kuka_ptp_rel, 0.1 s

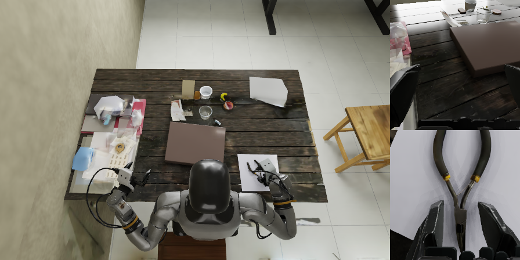R joints 18 -45 -19 -38 2 69 59, 174 -260 30, 36 19 -91, 47 -88 0, 35. L joints 29 25 70 -36 -33 42 -72, 163 281 152, 89 -36 -28, -36 -93 4, 82. Camera -144 48 1091, 46 1 -89, 3 -100 1

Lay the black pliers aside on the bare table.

R: PTP_REL {A1 -0.13, A2 -0.20, A3 0.08, A4 -0.14, A5 -0.07, A6 0.36, A7 -0.27}
R: GRIP(0.0)
